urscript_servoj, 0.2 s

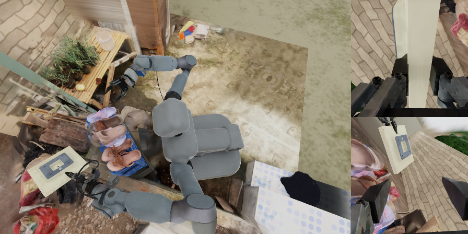R joints -141 27 142 129 62 13 -39, 342 -220 497, 66 75 5, 36 -38 85, 66. L joints 54 59 -30 -117 -24 -12 -9, 545 158 487, 84 -48 -23, 7 53 -85, 20. Camera 41 253 1307, -5 -35 -93, -99 15 0
servoj([-2.4649, 0.4782, 2.4807, 2.2536, 1.0788, 0.2235, -0.6875]) # right
rq_move(90) # right
servoj([0.9424, 1.0359, -0.5235, -2.0345, -0.4106, -0.2016, -0.1495]) # left
rq_move(205) # left

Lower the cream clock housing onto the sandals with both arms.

servoj([-2.4611, 0.3881, 2.4489, 2.2659, 0.9622, 0.3322, -0.6108]) # right
rq_move(91) # right
servoj([0.8178, 1.0028, -0.5123, -2.0703, -0.6020, -0.3060, -0.0760]) # left
rq_move(255) # left
